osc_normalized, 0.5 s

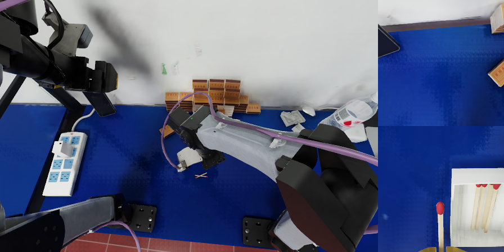R 206 -29 37, 9 -19 -98, 90 45 -1, 1. L 278 270 303, 47 -2 -88, -3 -100 0, 93. Camera 19 -5 628, 44 9 -89, 11 -99 -5

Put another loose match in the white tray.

[0.008, 0.012, -0.018, -0.013, 0.008, -0.002, 1.00, 0.000, 0.000, 0.000, 0.000, 0.000, 0.000, -1.00]
